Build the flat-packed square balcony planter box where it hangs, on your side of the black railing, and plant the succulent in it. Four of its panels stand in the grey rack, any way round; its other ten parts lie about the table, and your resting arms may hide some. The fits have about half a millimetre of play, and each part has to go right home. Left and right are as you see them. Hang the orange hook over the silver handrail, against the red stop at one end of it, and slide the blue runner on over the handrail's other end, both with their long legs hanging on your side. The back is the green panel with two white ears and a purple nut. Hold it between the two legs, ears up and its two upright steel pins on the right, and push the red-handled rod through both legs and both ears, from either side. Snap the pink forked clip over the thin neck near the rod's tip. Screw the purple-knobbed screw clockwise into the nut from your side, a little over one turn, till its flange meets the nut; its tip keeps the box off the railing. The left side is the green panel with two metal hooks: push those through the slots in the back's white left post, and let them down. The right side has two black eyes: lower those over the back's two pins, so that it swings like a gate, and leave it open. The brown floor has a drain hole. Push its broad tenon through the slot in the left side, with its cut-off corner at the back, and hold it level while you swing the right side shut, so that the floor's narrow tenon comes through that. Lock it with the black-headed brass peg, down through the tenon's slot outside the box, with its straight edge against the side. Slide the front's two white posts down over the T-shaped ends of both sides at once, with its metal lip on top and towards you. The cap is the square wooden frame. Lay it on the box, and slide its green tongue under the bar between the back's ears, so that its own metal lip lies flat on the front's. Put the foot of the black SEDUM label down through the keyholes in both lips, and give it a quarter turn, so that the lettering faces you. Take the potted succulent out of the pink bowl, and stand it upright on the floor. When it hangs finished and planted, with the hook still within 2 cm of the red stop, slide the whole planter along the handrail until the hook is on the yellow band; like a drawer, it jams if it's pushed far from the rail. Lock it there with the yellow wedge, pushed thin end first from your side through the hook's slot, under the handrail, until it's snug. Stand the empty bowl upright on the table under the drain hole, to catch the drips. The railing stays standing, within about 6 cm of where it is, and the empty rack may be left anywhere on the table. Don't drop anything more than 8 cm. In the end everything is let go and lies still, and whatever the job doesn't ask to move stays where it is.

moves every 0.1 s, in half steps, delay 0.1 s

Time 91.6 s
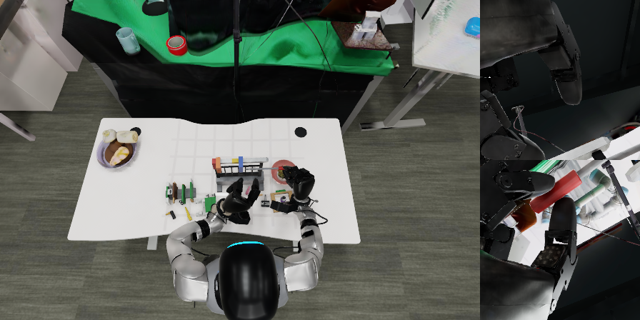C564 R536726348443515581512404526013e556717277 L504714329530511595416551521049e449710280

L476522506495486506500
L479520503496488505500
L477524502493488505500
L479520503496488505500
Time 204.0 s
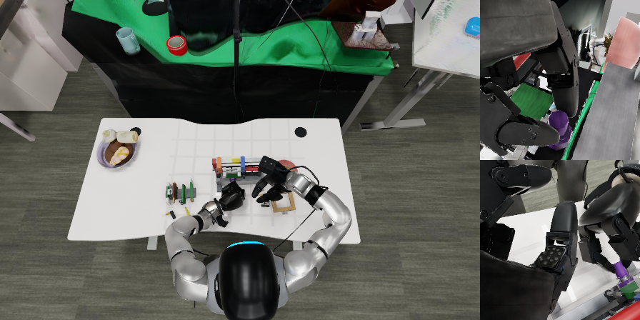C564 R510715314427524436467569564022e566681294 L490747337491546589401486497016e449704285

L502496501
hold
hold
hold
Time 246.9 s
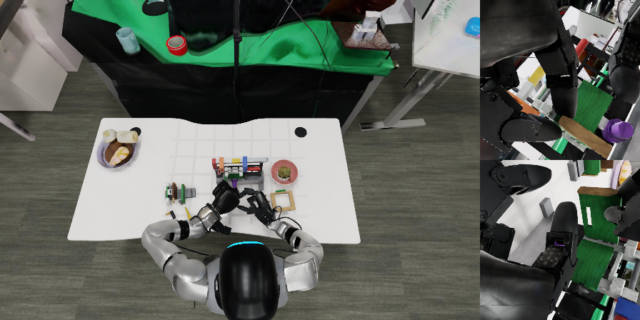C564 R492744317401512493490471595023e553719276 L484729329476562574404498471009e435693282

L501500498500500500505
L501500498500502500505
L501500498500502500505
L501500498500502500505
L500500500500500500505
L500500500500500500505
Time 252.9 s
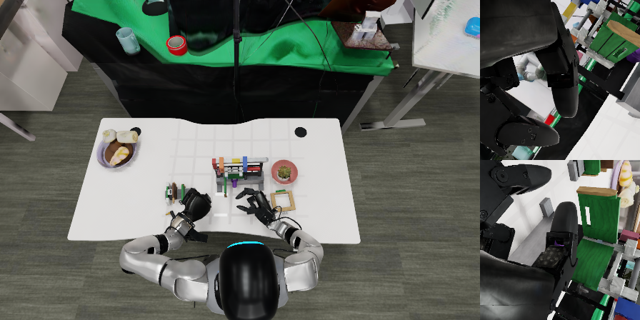C564 R492744317401512493490471595023e553719276 L454733322463569561412494453017e424686267

L429538503494488498506
L445528504497490497505
L463528510494492498505
L473528514494494498505
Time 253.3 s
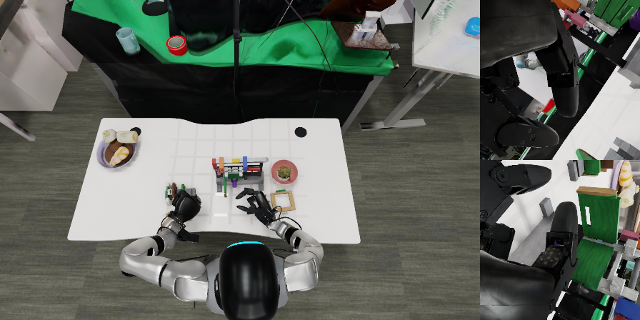C564 R492744317401512493490471595023e553719276 L445739322461571558414494449018e424687266

L477528515493496499505
L477520515496496499500
L480518512494496501500
L483514511496496499500
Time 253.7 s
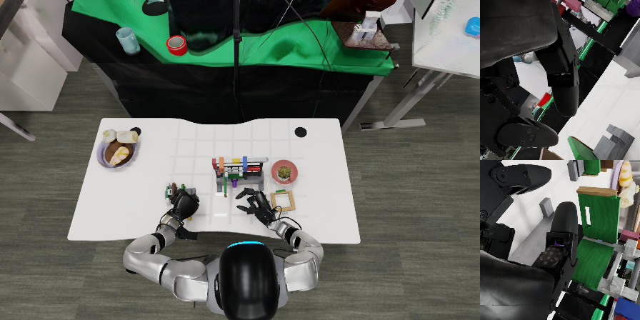C564 R492744317401512493490471595023e553719276 L442743325461574555415494448018e425690268

L485510508
L488510508496496499500
L488510511
L490510512496496499500
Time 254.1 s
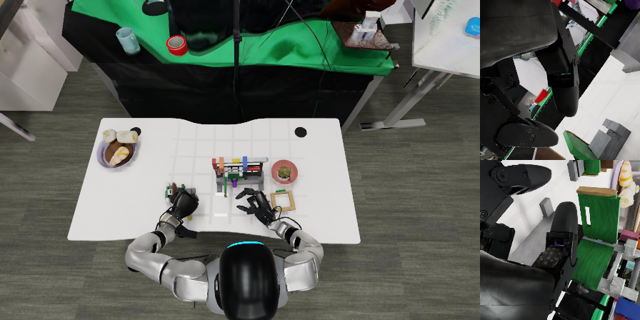C564 R492744317401512493490471595023e553719276 L442746326462576553415493448019e426691269

L488506508
L489502504
L490500502
L492500504
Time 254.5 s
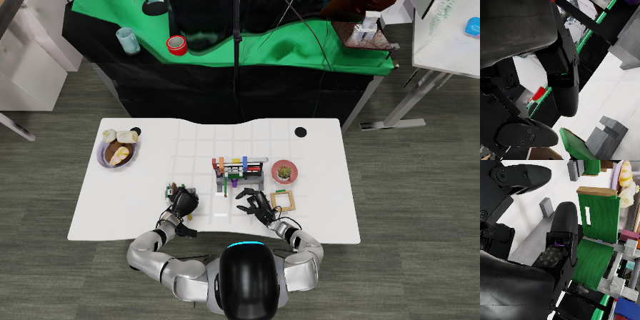C564 R492744317401512493490471595023e553719276 L441747327462577552415493448019e426692270

L492500504
L493500502
L493498502
L496498502
L496498502
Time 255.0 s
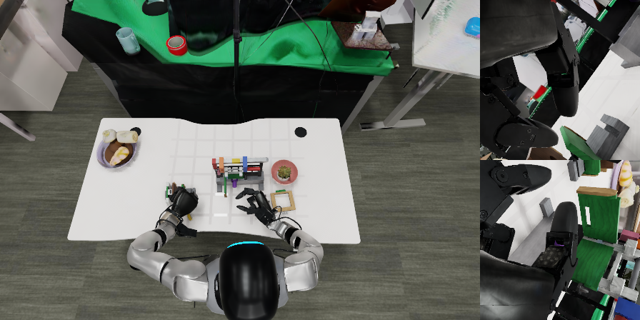C564 R492744317401512493490471595023e553719276 L441747327462577552415493447019e426692270

hold
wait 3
L496506505
L492514509
L486524517500500500496
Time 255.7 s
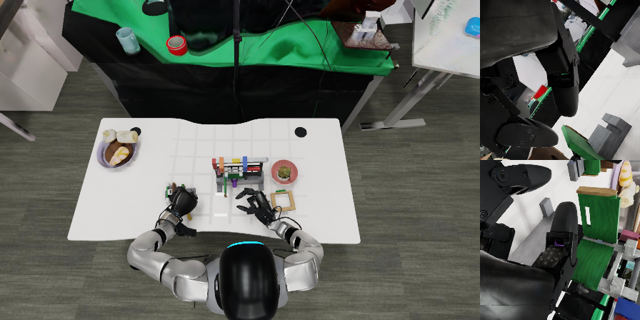C564 R492744317401512493490471595023e553719276 L440747328461576552415493447019e427692270

L482530521
L484524513
L484520507
L488518505
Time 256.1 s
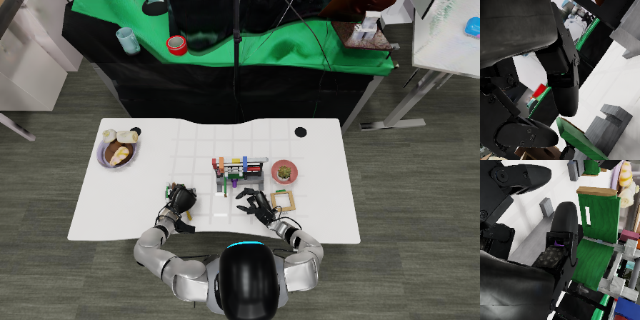C564 R492744317401512493490471595023e553719276 L438750331462576552415493447019e430696273

L493518502500498500483
L494512498499498502483
L495506496499498502490
L498506496497500500495
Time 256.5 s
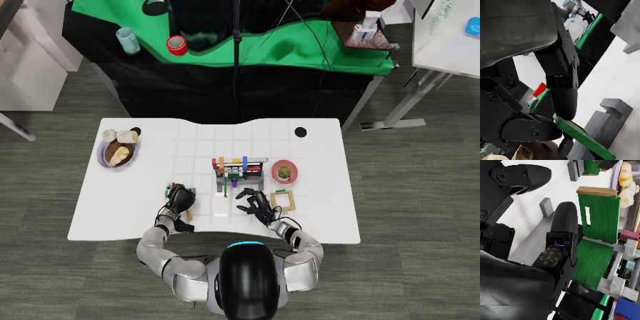C564 R492744317401512493490471595023e553719276 L437752332461576553415494447008e431697274

L498506496
L498506496
L498506496
L498506496
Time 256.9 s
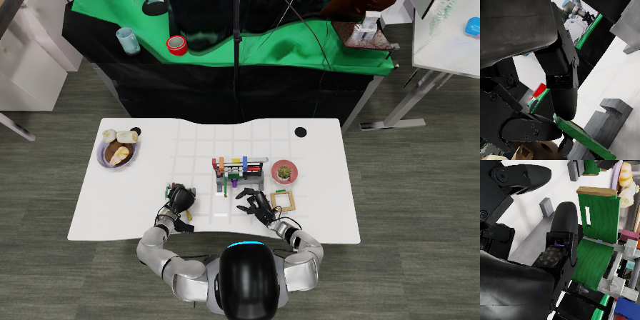C564 R492744317401512493490471595023e553719276 L437752332462576553415494448008e431697274

L498506496
L500504497
L500504497
L500504497
L500504497
L500504497
L500504497498498496496
L500504497499498492496
L500500497499500489496
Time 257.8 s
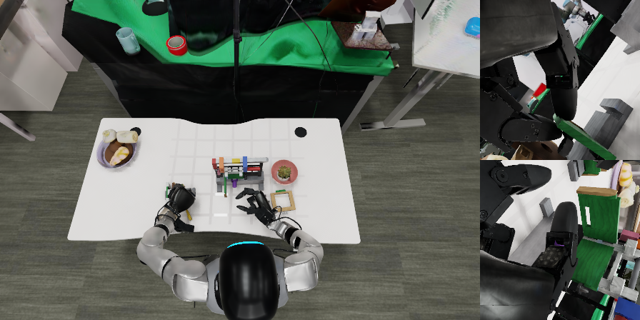C564 R492744317401512493490471595023e553719276 L437752332462576553415495447008e431697274

L501496496500500487496
L501484496501500490496
L500474497
L503468500
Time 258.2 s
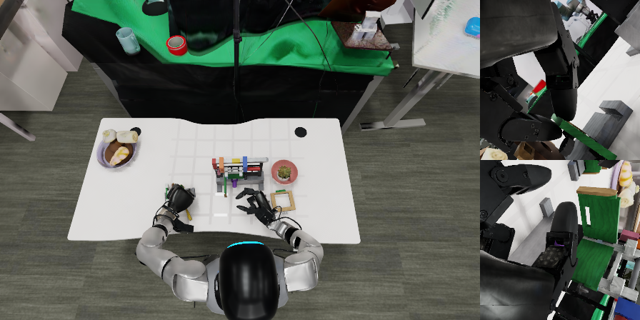C564 R492744317401512493490471595023e553719276 L436752331465579551416498446008e430697273

L504464508
L504468511508502499497
L504476514508504499497
L504480514508504499497
